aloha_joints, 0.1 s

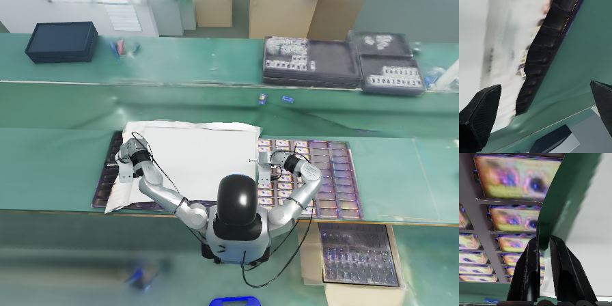R joints -89 -57 84 -5 -25 -33 63, 298 -99 27, 26 1 -96, -7 100 -1, 9. L joints -128 80 -139 48 100 -76 16, 220 489 126, 3 54 -84, -35 79 50, 82. Camera -194 19 1089, 46 2 -89, 6 -100 0
[-2.241, 1.404, -2.418, 0.837, 1.743, -1.322, 0.277, 1.00, -1.556, -0.992, 1.464, -0.083, -0.434, -0.573, 1.096, 0.10]

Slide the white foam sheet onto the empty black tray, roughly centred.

[-2.241, 1.396, -2.413, 0.834, 1.737, -1.323, 0.279, 1.00, -1.543, -0.985, 1.470, -0.074, -0.439, -0.567, 1.091, 0.00]
